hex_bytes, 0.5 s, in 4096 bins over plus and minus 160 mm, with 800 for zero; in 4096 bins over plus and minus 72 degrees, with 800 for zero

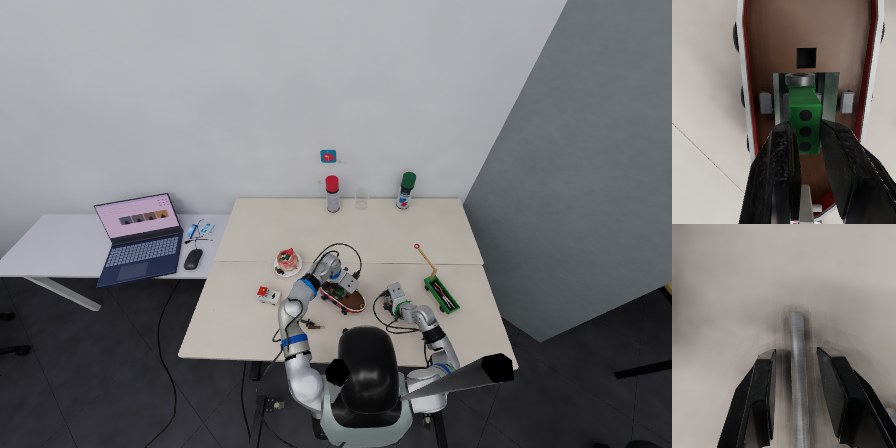R 177 993 393, -28 79 54, 94 11 33, 27. L -17 895 417, 14 99 -4, -58 5 -81, 18. Camera 1008, -2 78 63, 100 3 0

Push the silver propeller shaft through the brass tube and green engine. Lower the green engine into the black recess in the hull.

68D7D759C7A77E37969017F8803836800800800FFF
